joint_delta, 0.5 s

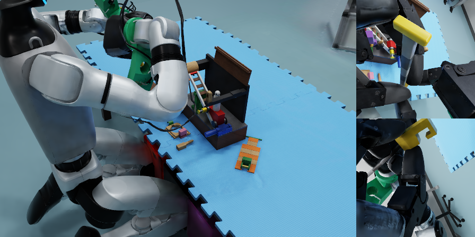R joints -57 -31 32 -16 -68 -68 -6, 231 39 243, 68 43 -60, -69 66 -31, 15, tips 7 75 124, 4 100 117, -42 46 51. L joints -25 61 -29 -13 -46 0 -27, 230 51 258, -59 -76 -28, -70 65 -29, 6, tips -3 -83 124, -4 -95 120, -46 -48 60. Camera -94 -681 655, 41 67 -62, 85 -53 0

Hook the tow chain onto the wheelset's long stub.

R497499500500506500500485m500500500 L490503508531492496474506t500500500i500500500
